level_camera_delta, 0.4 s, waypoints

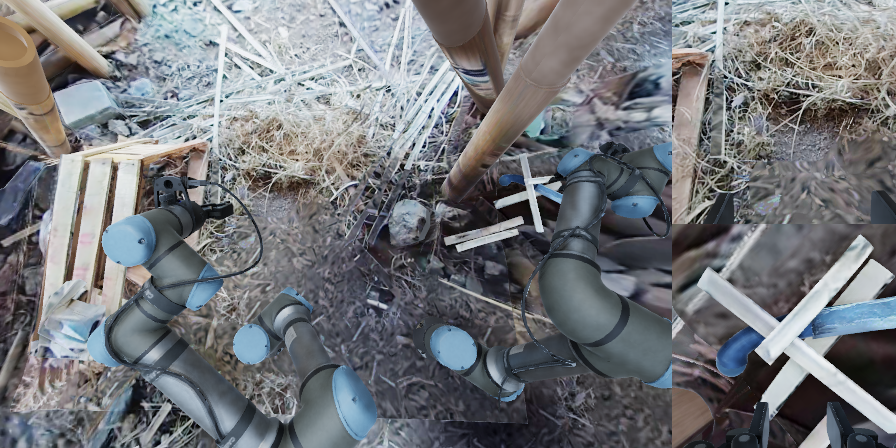R 732 938 377, -15 97 18, 79 23 -57, 41. L -354 699 236, -1 86 51, 100 1 0, 87. Camera 1141, -4 97 25, 100 4 0

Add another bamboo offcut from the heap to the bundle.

R502492517489559525501
